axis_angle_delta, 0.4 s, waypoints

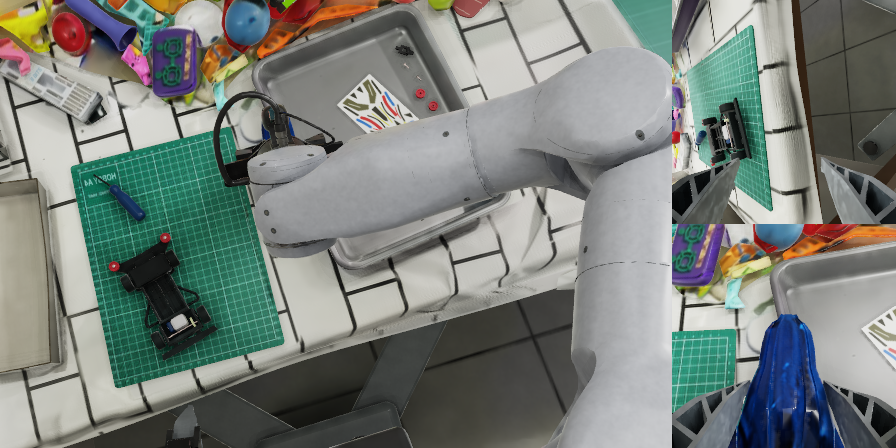R 438 -51 75, 50 -5 -86, -10 -100 0, 51. L 145 149 43, 73 -13 -67, -66 12 -74, 58. Camera 95 -18 1105, 22 -7 -97, -29 -96 0

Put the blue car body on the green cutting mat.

right position: -0.6 9.0 -0.7; rotation: 0.69 -0.10 0.72 0.3; gripper: 0.9
left position: 0.0 0.0 0.0; rotation: 0.15 -0.90 -0.41 0.1; gripper: 5.8
